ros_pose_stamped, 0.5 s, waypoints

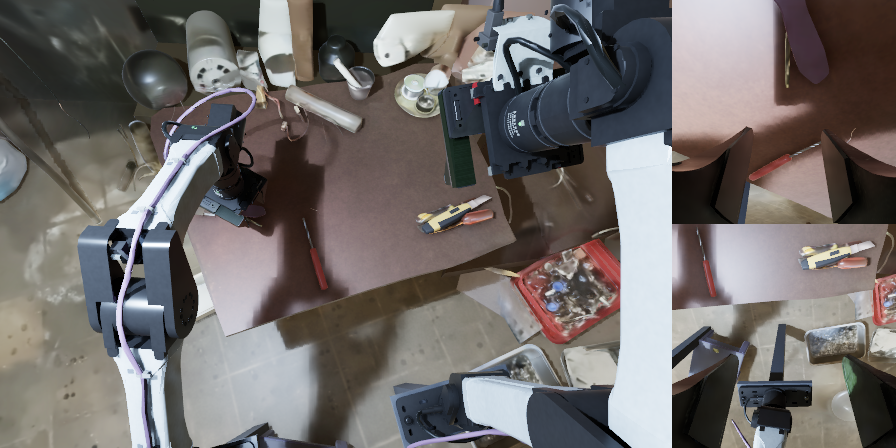R 279 -268 406, 47 0 -88, -3 -100 -1, 87. L 451 61 85, 11 9 -99, 74 -67 3, 57. Camera 93 -34 800, 37 -9 -93, -25 -97 0
right_pose: {position: {x: 0.2788, y: -0.2682, z: 0.4061}, orientation: {x: -0.970, y: 0.015, z: -0.241, w: 0.003}}
right_gripper: {position: 0.0870}
left_pose: {position: {x: 0.4509, y: 0.0609, z: 0.0849}, orientation: {x: -0.910, y: -0.407, z: -0.069, w: 0.016}}
left_gripper: {position: 0.0567}

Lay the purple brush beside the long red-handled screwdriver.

right_pose: {position: {x: 0.2787, y: -0.2682, z: 0.4061}, orientation: {x: -0.971, y: 0.015, z: -0.241, w: 0.002}}
left_pose: {position: {x: 0.4868, y: 0.0996, z: 0.0811}, orientation: {x: -0.848, y: -0.519, z: -0.100, w: 0.036}}
left_gripper: {position: 0.0570}
